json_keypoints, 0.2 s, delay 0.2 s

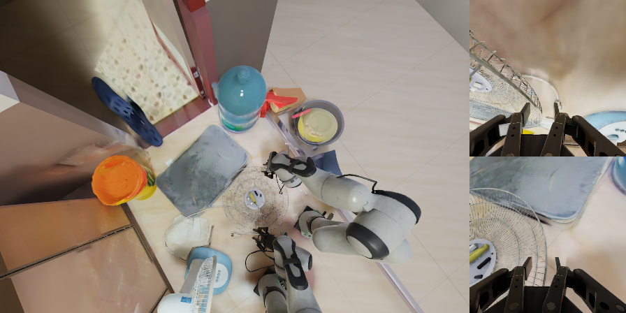R 438 -339 66, 42 26 -87, 36 -93 -11, 45. L 257 31 70, 60 26 -76, -51 86 -10, 45. Camera 528 -131 1191, 10 -14 -99, -81 -59 0
{"right": {"points": [387.4, -370.6, 170.7, 426.2, -309.0, 70.0, 449.3, -369.0, 63.0]}, "left": {"points": [185.0, -1.1, 160.6, 240.4, 58.2, 66.4, 273.2, 2.9, 73.1]}}

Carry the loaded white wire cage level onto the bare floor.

{"right": {"points": [401.3, -351.5, 235.7, 433.5, -275.0, 136.0, 468.2, -366.5, 125.6]}, "left": {"points": [197.8, 1.6, 226.0, 244.7, 75.2, 129.8, 294.8, -9.9, 140.3]}}
